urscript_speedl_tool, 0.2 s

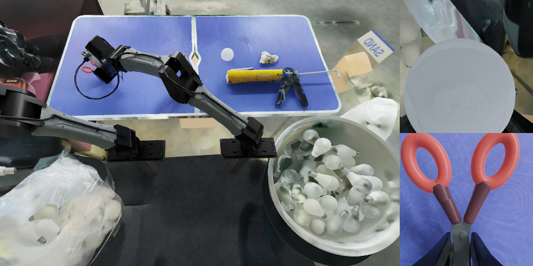R -401 700 593, -59 73 33, 48 -1 88, 18. L -660 662 156, -13 99 -5, -18 2 98, 54. Camera 938, 2 91 41, 100 -2 0

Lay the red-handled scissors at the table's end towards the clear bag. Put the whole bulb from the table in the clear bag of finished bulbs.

speedl(in_tool([0.000, 0.000, 0.000, -0.01, -0.01, 0.01]), a=5) # right
rq_move(224) # right
speedl(in_tool([0.001, 0.002, -0.002, 0.00, 0.02, 0.00]), a=5) # left
rq_move(128) # left
